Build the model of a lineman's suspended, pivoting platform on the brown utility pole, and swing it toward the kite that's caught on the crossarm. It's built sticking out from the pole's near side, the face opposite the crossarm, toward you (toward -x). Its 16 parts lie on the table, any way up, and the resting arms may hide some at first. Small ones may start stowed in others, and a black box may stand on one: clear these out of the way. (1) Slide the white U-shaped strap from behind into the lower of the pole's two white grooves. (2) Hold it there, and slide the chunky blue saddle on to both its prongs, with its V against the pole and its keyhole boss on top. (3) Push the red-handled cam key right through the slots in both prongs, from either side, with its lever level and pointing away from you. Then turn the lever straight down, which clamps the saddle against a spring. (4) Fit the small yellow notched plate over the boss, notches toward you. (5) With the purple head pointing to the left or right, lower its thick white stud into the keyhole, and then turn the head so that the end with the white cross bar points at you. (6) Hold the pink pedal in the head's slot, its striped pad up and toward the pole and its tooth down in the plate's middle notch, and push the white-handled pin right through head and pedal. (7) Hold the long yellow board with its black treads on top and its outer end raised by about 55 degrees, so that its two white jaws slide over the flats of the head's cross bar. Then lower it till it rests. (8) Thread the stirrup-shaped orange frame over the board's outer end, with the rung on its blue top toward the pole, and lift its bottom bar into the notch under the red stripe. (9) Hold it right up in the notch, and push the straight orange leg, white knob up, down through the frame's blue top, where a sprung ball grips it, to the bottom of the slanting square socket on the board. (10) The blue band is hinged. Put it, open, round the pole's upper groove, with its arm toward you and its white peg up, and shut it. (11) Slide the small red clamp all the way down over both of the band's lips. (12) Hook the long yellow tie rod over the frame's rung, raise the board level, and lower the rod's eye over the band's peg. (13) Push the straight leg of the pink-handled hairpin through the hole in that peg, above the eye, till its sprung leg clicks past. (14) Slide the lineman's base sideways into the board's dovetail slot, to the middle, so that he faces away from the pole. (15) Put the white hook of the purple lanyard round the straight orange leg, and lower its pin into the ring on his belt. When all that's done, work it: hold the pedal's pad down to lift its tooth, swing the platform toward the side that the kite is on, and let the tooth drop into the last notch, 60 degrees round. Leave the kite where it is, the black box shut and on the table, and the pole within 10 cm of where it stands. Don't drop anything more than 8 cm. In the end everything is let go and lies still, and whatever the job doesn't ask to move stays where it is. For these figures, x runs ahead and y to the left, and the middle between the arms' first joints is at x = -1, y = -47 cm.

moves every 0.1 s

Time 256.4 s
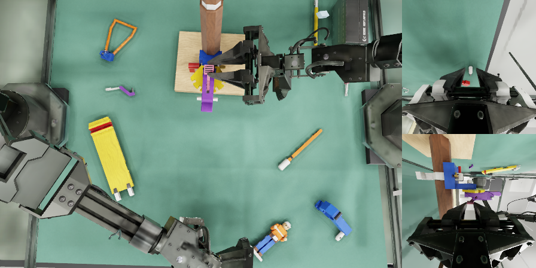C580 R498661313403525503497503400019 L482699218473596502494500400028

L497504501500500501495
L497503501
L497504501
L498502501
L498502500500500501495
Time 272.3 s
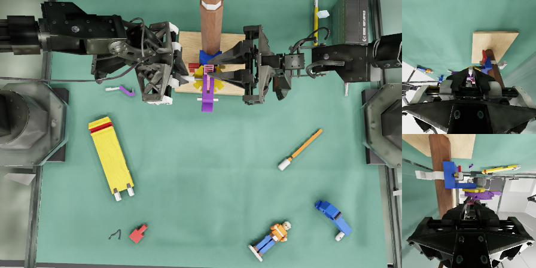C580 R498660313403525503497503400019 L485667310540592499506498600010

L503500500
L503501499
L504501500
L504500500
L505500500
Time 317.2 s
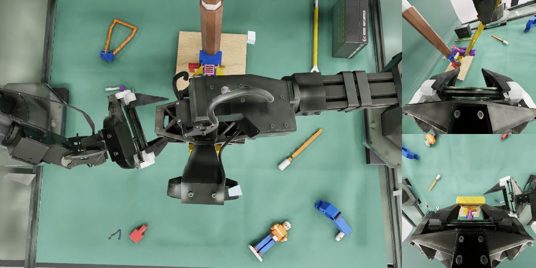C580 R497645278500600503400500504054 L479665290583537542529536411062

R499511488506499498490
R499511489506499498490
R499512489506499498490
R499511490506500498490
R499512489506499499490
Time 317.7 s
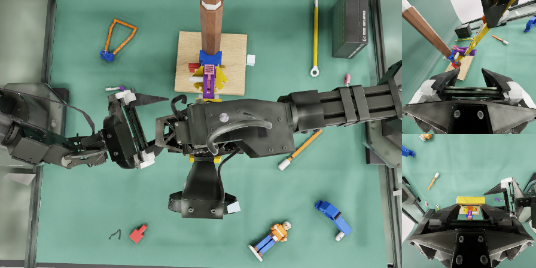C580 R497647276501599512400500504054 L479665290583537542529536411062

R498512489507499499490
R499514488508499498490
R499515487509499498490
R499515488510499498490
R499516487510499498490
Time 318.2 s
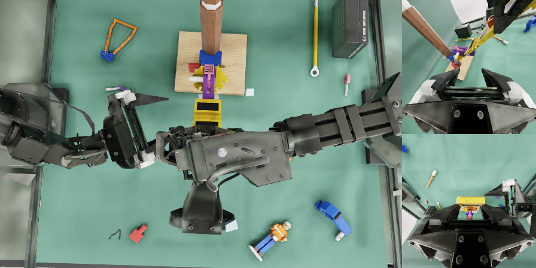C580 R497650274501597524400500504054 L479665290583537542529536411062

R499516487510499498490
R499516488510499498490
R500517488510499498490
R500516489510499498490
R500516490510499498490
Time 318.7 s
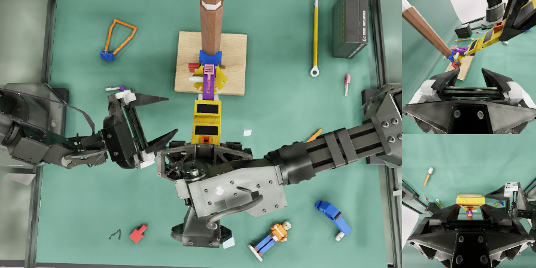C580 R496654272502592538400500505054 L479665290583537542529536411062

R500517490510499498490
R500516490510499498490
R500517491510499498490
R501517491510499498490
R501517491509499498490
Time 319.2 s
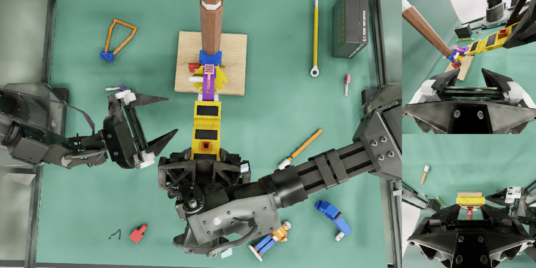C580 R496658270503586552400500505054 L479665290583537542529536411062

R501517492509499498490
R501517492510499498490
R501517493510499498490
R501516494510499498490
R501516494510499498490
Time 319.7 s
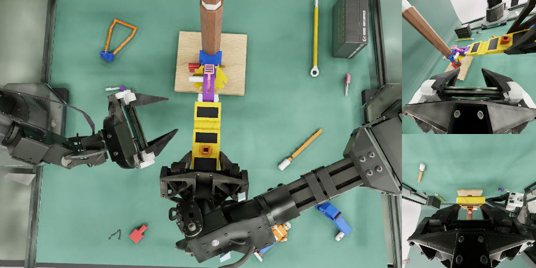C580 R496662269503577563400500505054 L479665290583537542529536411062

R501517494510499498490
R501516495510499498490
R501516495510499498490
R501515496509499499490
R501514496508499499490
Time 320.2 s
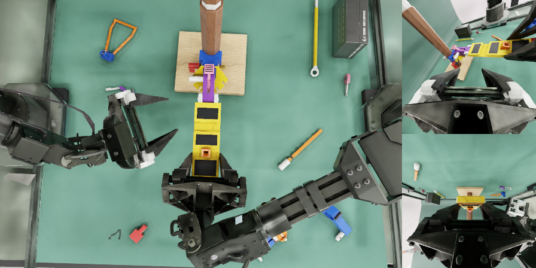C580 R496667269504568573400500505054 L479665290583537542529536411062

R501512496507499499490
R501512496507499498490
R501512495507499498490
R501512496507499499490
R501509495504499499490
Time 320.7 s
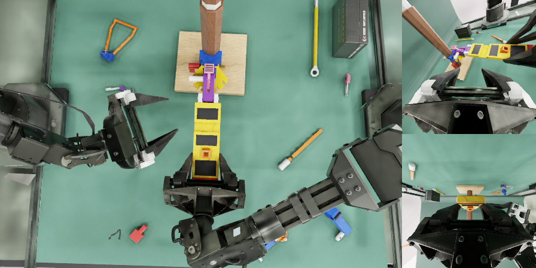C580 R496670270504560580400500505054 L479665290583537542529536411062

R501506495
R501504495
R501505495
R501505495
R501504495
R501504495
R500503496
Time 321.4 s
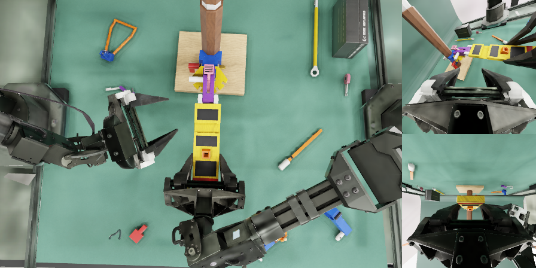C580 R496671269504559581400501504054 L479665290583537542529536411062

R500501496
R500501496
R500500496
R500500497
R501500497
R501500497
R500500497
R500499498
R500499498
R500499498
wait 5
R499499499500500500516
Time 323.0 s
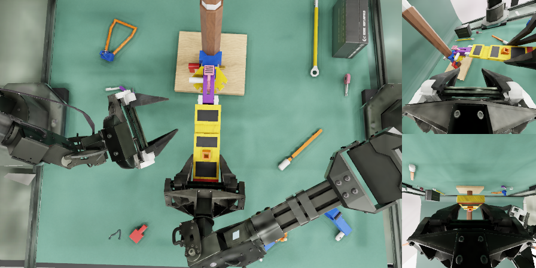C580 R497672269504559580400502504055 L479665290583537542529536411062

R500499500500500500516
R500499500501500500512
hold
hold
hold
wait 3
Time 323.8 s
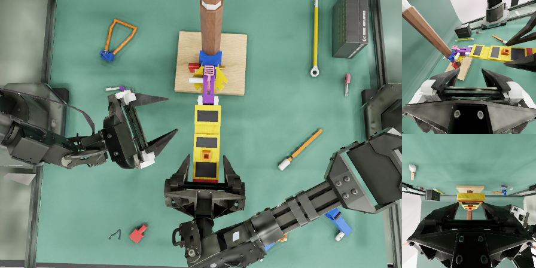C580 R497671269504559581400501504068 L479665290583537542529536411062

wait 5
R500494492 L492504508496495501500
R498486481 L482509516492490503500
R499478476 L474512523489485504500
R500474474 L469515527487483505500
R501468477497500504500 L470514526488483505500
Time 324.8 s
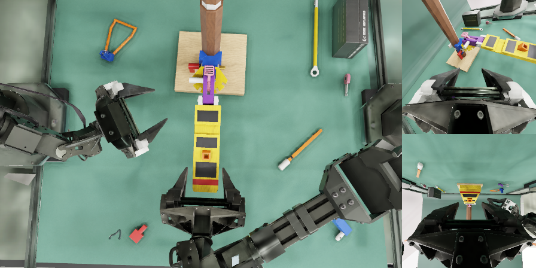C580 R496664261504559581400501504068 L471669297573546550543525413062

R501465480494500507500 L471514524488484504500
R500470486494499507500 L478512518491489504500
R502474488490499510500 L476512519491488504487
R504475489486498514500 L472514523489486505487
R508471489483499517500 L469516525488484505492
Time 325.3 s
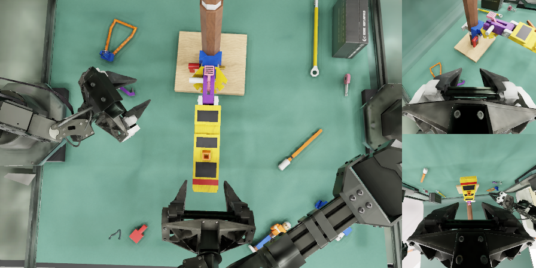C580 R497654254494569572401488504068 L460674307559559555559515421050

R512472487482499516500 L468517526487483505500
R515476487481500515500 L467517525487483505500
R517479487481501514500 L467517526487483505500
R520481487480502513500 L467517526486483505500
R522482487480503513500 L468518524486483505500
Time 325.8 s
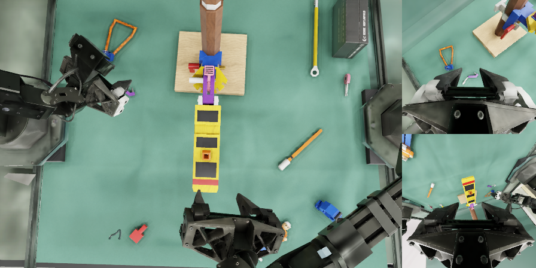C580 R503646249479583551406469512068 L446680319540573556577506437049

R524483487479504512500 L468517524486482505500
R525485487479505511500 L469517523486483505500
R526487488479505510500 L471515521487484504500
R528489488479506509500 L474515519488485503500
R529490488479506508500 L479513514490488502500
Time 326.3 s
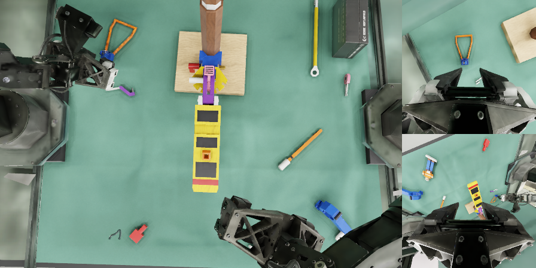C580 R513639244468591527413461531068 L434685330522584549590502456049

R530492487478507507500 L482512512491490502500
R530493489478508506500 L490508506494494502500
R531494489478508505500 L497505502497497500500
R532496489478508504500 L501503499
R531496489478508504500 L503502498
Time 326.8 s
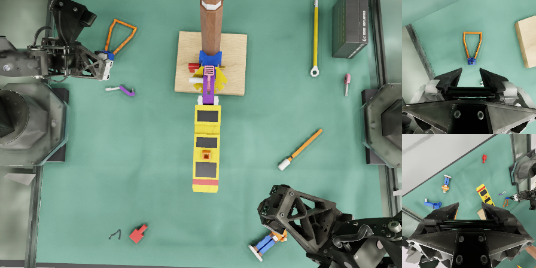C580 R526635240461592501422466553068 L430687332517587546593501463049

R531498490478508503500 L503502499
R531498491478509502500 L502502499
R530500492479509501500 L501502499
R527502492481508500500 L501501500
R520504493486506499500
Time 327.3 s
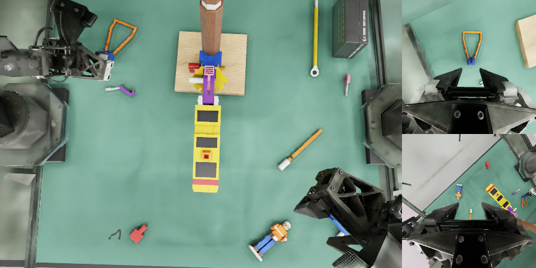C580 R538632238456587480431482570068 L430688332517587545593501463049

R517506494488505498500
R514506495489505498500
R513506496490504498500
R511507496492504498500
R506507497495503498500
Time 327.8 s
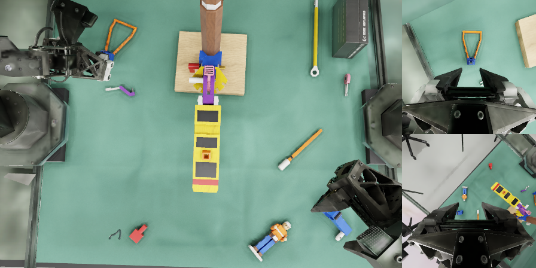C580 R544631237454584470435492576068 L430688332517588545593501463049

R506508496495502498500
R507507496494503498500
R508507496493503498500
R507508496494503497500
R504507496496502497500
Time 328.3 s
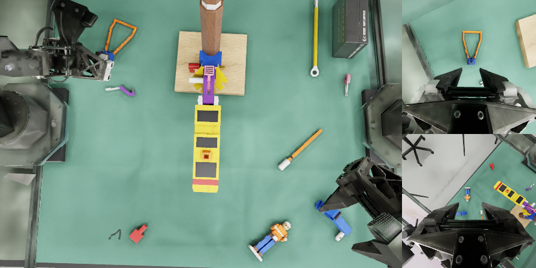C580 R547631237454582466438497578068 L430688332517588545593501463049

R502508497498501497500
R500508497
R500508498
R500508498
R500510498
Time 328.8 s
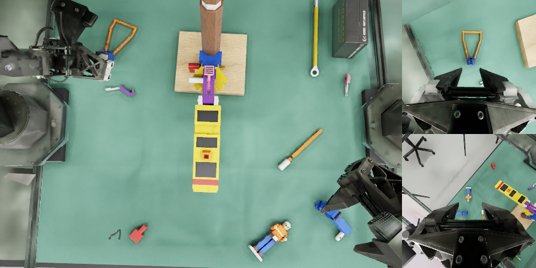C580 R547632236454582465438499578068 L430688332517588545593501463049

R499507498
R498505499
R499503500
hold
hold
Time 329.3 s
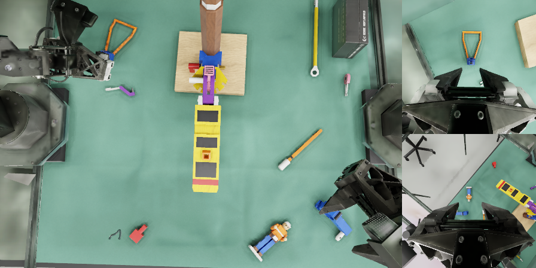C580 R547633236456582465438500578068 L430688332517588545593501463049

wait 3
L502507503
L503514508500501500500
L503519510
L502518510499501501500
L502514508
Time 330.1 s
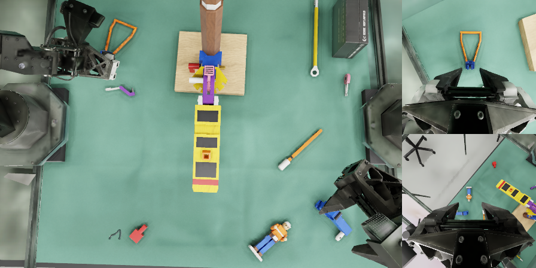C580 R547633236456582465438500578068 L432694335518588544592500461049

L501511507
L500510505
L499509505
L499509505
L499506504
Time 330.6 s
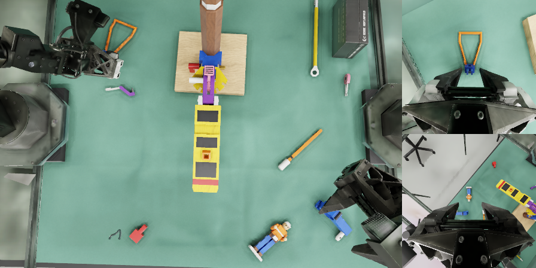C580 R547633236456582465438500578068 L433698337519588544592500461049

L498506504
L499507504
L498505503
L498503502500500501492
L498501501500500500492
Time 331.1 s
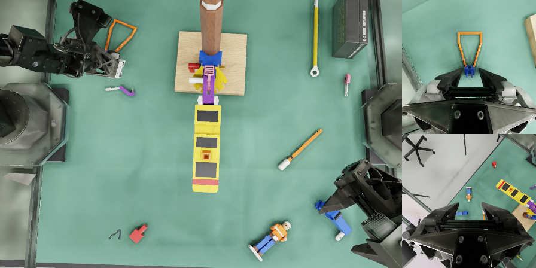C580 R547633236456582465438500578068 L434699338519588544592500460044

L498501501500500500495
L497500501
L496501501
L496501500
L497501500500499501495
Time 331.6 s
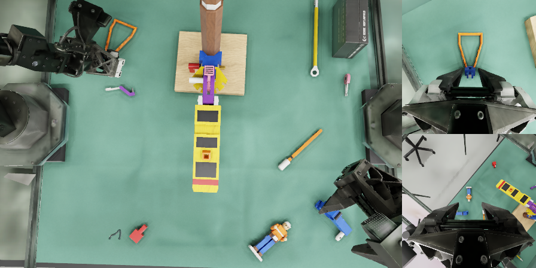C580 R547633236456582465438500578068 L434699338519588544592500460040

L498501499500500500495
hold
L498501499
L498501499
L498501499
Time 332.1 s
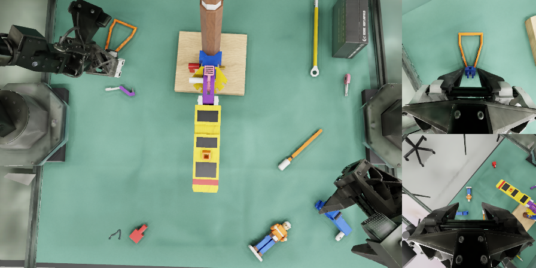C580 R547633236456582465438500578068 L433699338519588544592500460037

L499500499500500501476
L500500499500500500476
L500500499500500500487
L501500500500500500488
L501500500500500500488
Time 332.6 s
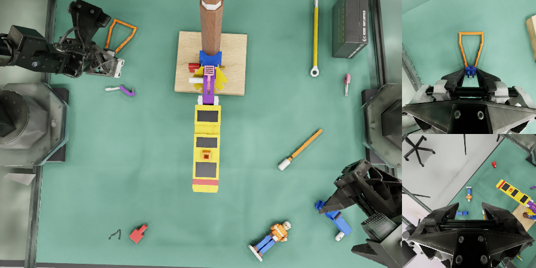C580 R547633236456582465438500578068 L433700338519588544592500461026

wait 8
R491509491497500501500 L500490500
R482518483494500502500 L502479500
R482520484495499502500 L504477501500498498490
R481523485494500502500 L506478501498492497490
R478526484493501502500 L507480500497488496490
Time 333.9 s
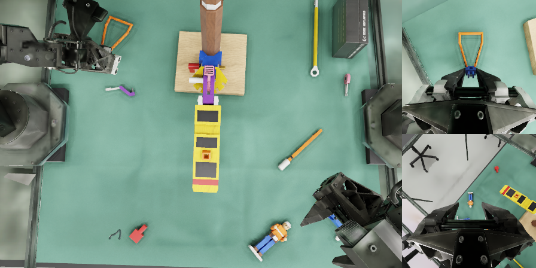C580 R540640230453578458438505578068 L432694338515589543594502465026

R475529483493501503500 L507480499497487496490
R474531487493503504500 L508483498496487497490
R474532490492505504500 L508486496495487498490
R474533493493505504500 L509487496495487498490
R474533498494507505500 L509488493495487497490
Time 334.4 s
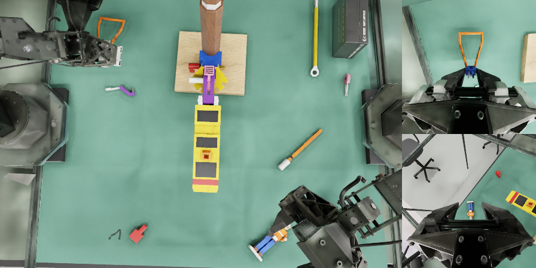C580 R529654224446570453442510581069 L432689335506592538599499486026

R475534503494509506500 L510488491494488497490
R476533506495509506500 L510489489493488497490
R478533512497510506500 L512488487492488497490
R480532517498511506500 L513488485492489497490
R481532519499512506500 L512488485492489497490
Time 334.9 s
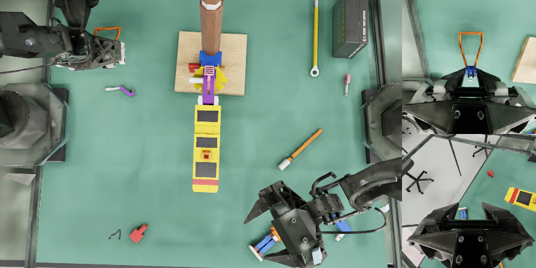C580 R519668228434562459454509588068 L434686329501597526600498505026

R481529522500511507500 L513487482491490497490
R482528527502512507500 L514486481490490497490
R483528529503512507500 L513487479490491498490
R489518520502508505500 L512489487494494498490
R493517523503508505500 L514487482492494497490
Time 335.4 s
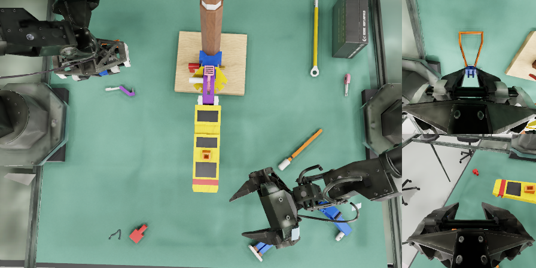C580 R512680238423557471468504595068 L437683321499599512598499519026

R494520528505510505500 L517484476488492497490
R495518526505509505500 L515485477489493497490
R498515524504508504500 L517482475488494497490
R499513522505507504500 L518479471486494497490
R500511519504506503500 L516481473488495498490
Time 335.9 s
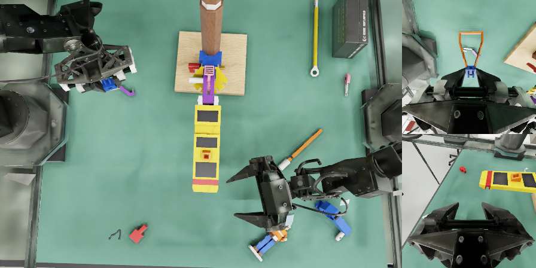C580 R510687248416553485480496598068 L442678309500600491596503529026

R501506512503503501500 L517479472487496498490
R501502506 L519477470486497497490
R502500503 L519478471486497497490
R502500502 L518477470486498497490
R502501502 L518474469485498498490
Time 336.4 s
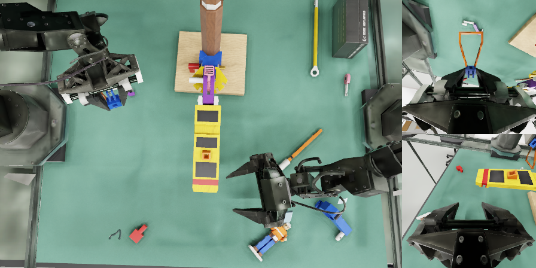C580 R509688249416552487482494598069 L448669296502595470594508532026

R502500502 L518474470486499498490
L519473470485500497490
L519471469485501497490
R499498500 L518470469485502497490
L519469469485503497490
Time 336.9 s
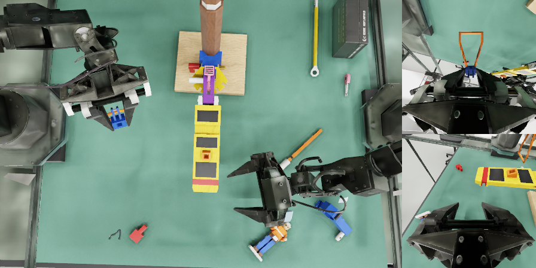C580 R510688250416553488482494598069 L454659283503586449595514528026

R500498499 L521468470485503496490
L521468470485503496490
R499498499 L524470471486504496490
L526471471487506496490
L528471472487506495490
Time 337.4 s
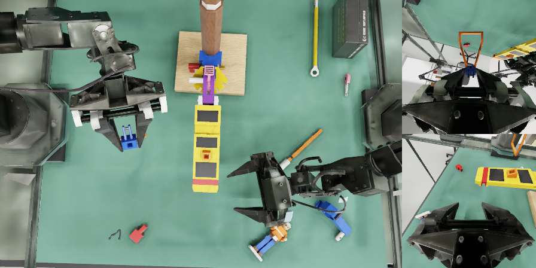C580 R510688250416553488482494598068 L463648271501574432597516519026

L520479480491504495490
L523483481492504495490
L529483479491505494490
L534483475490507493490
L524486482493505494490
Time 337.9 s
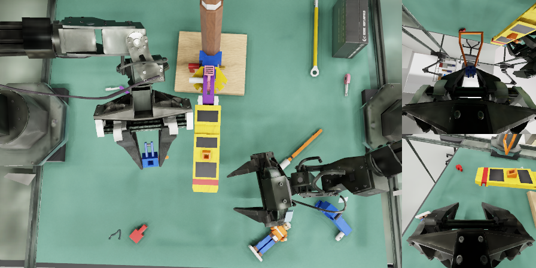C580 R510688250416553488482494598068 L473643262499564424599513510026

L526489482494504494490
L531493480494504493490
L536494477493505492490
L536496474494505492490
L536497474494505492490
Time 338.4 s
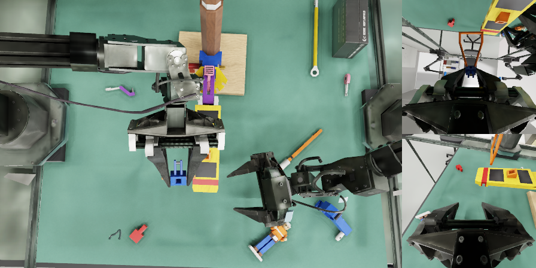C580 R510688250416553488482494598069 L486645254497558419600508502026

L526496480495504494490
L521497483496503494490
L520499484496502494490
L515497487497501495490
L511499490498501495490
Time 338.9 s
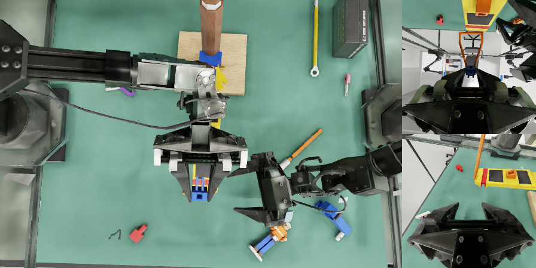C580 R510688250416553488482494598069 L494649248495555416600505498026

L508501491498501495490
L507500493498501495490
L505500495498500496490
L504499495498500496490
L502499496499500497490
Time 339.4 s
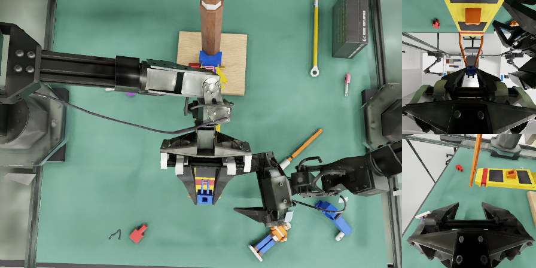C580 R510688250416553488482494598069 L496653247496554416600502497026

L500500497
L499500497
L499501496
L500501496
L500498497
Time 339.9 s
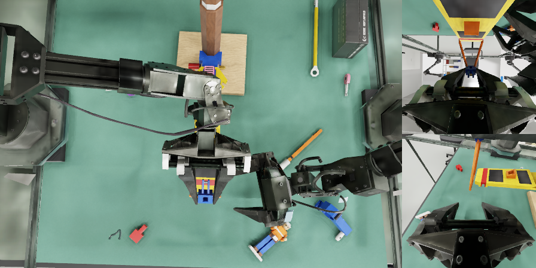C580 R510688250416553488482494598069 L496657247496554416600502497026

L500495496
L499492496
L499492497
L499493497
L500492498
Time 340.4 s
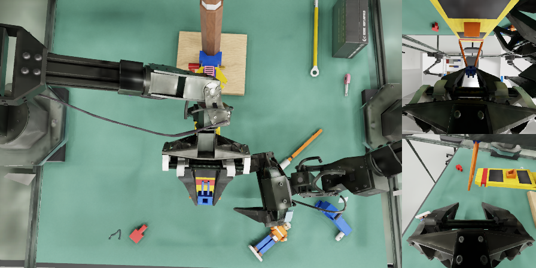C580 R510688250416553488482494598069 L496657246496554416600502497026

L500493498
L500494500
L500496500
L500498500
hold
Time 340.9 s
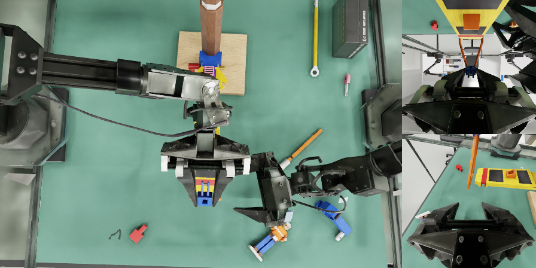C580 R510688250416553488482494598069 L496655246497553415600501496026

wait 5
L501500502
L501500503
L501499504
L500500503
L501500504
L501500505
L501500506
L501501506
L501501506
L501501506
L500500506
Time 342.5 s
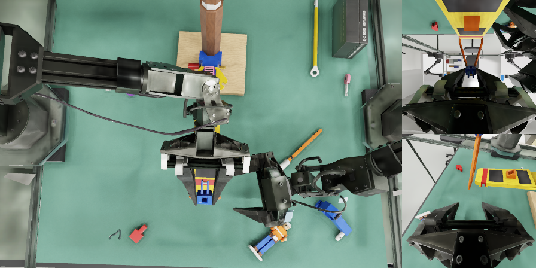C580 R510688250416553488482494598069 L496655247497553415600500496026

L501501507
L500501506
L501500505
L501501504
L501501504
L501500504
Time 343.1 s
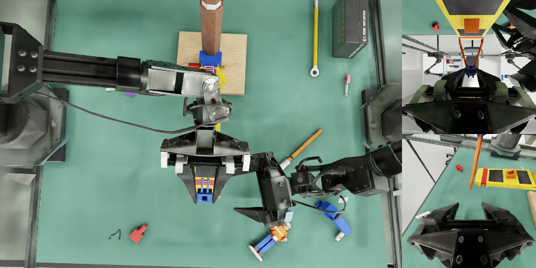C580 R510688250416553488482494598069 L496655247497553415600501496026

L501500503
L501500502
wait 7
L500499502
L500499505
L501499507
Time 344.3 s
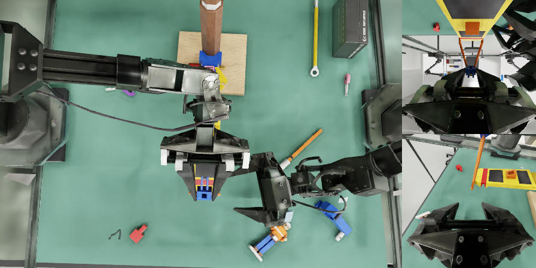C580 R510688250416553488482494598069 L496655249496553416600501496026

L501498508
L502497508
L501498507
L502498507
L502497508
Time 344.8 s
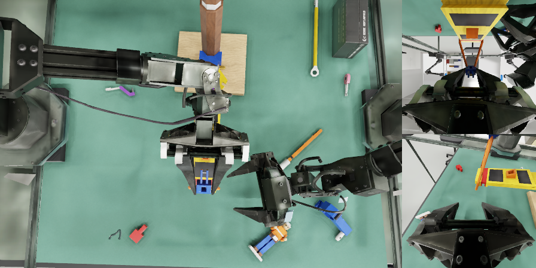C580 R510688250416553488482494598069 L496655252496553416600501496026

L502497507
L502497507
L502498506
L502497506
L502497506
